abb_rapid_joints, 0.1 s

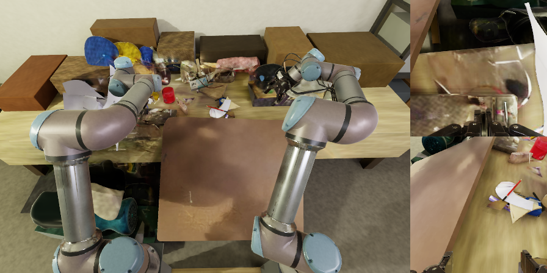R joints 69 -48 59 -87 -59 51, 762 -309 161, 0 55 -84, 97 22 14, 88. L joints 88 -50 67 -107 -90 5, 750 414 106, 0 0 -100, 10 99 0, 8. Camera -108 36 922, 63 1 -78, -1 -100 -2
T_ROB_R: MoveAbsJ [69.0,-48.2,59.0,-87.5,-58.9,51.0], vmax, fine, tool0;
T_ROB_R: g_MoveTo 87.6;
T_ROB_L: MoveAbsJ [87.9,-50.0,67.4,-107.1,-89.6,4.5], vmax, fine, tool0;
T_ROB_L: g_MoveTo 7.8;

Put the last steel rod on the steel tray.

T_ROB_L: MoveAbsJ [87.9,-49.8,67.9,-107.7,-89.6,4.5], vmax, fine, tool0;
T_ROB_L: g_MoveTo 0.1;
